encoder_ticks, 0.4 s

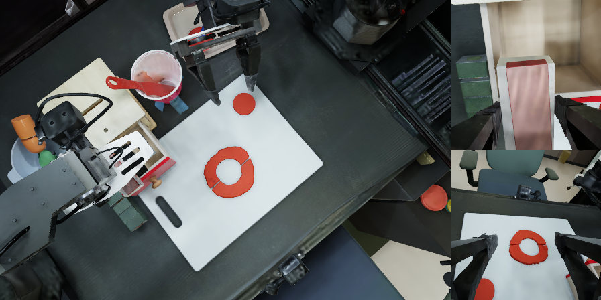R joints -35 10 26 62 87 -147, 11 -108 179, -86 30 -41, 19 94 29, 62. L joints 0 0 18 -171 -73 88, 23 133 141, 14 2 -99, -1 -100 -2, 36. Camera -110 11 693, 10 -9 -99, -63 -78 0
1654,2164,2339,2756,3035,374,62,2050,2051,2256,97,1221,3046,36

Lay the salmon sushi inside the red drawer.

1654,2164,2339,2756,3035,374,62,2093,2082,2217,97,1231,3077,0
